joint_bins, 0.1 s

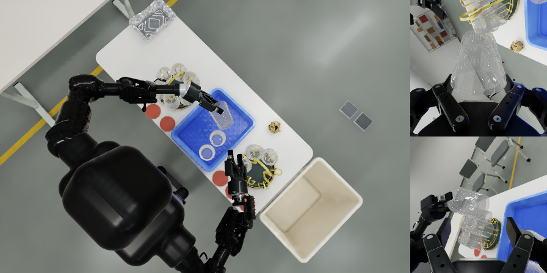R joints -11 -49 75 99 -76 18 30, 352 -179 328, 66 72 -19, 28 -48 -83, 78. L joints -36 28 -31 -77 80 -17 -23, 439 -10 320, 33 -87 -36, 33 47 -82, 81. Camera 211 -150 1388, 9 9 -99, 72 -70 0

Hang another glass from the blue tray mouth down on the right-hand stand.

126 134 129 132 135 127 127 228 132 128 125 123 121 128 125 174
